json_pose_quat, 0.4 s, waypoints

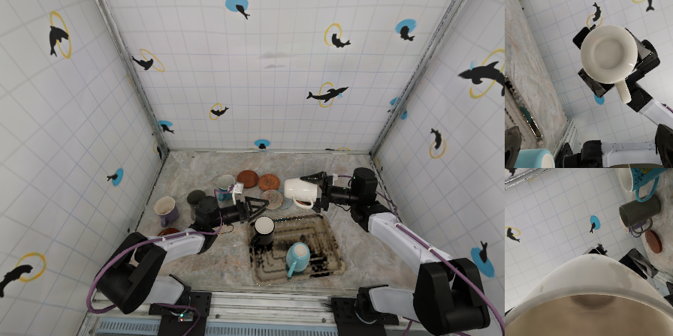R 308 -100 266, 28 95 -13, -39 -1 -92, 79. L 258 30 231, 28 -96 3, -33 -7 94, 95. Camera -124 46 864, 66 3 -75, 4 -100 -1
{"right": {"position": [0.308, -0.100, 0.266], "rotation": [0.659, -0.710, 0.245, 0.032], "gripper": 0.079}, "left": {"position": [0.258, 0.030, 0.231], "rotation": [0.682, 0.696, -0.020, 0.223], "gripper": 0.095}}

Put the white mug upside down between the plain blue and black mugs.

{"right": {"position": [0.299, -0.094, 0.272], "rotation": [0.668, -0.710, 0.217, 0.044], "gripper": 0.038}, "left": {"position": [0.250, 0.030, 0.251], "rotation": [0.700, 0.671, -0.053, 0.239], "gripper": 0.096}}
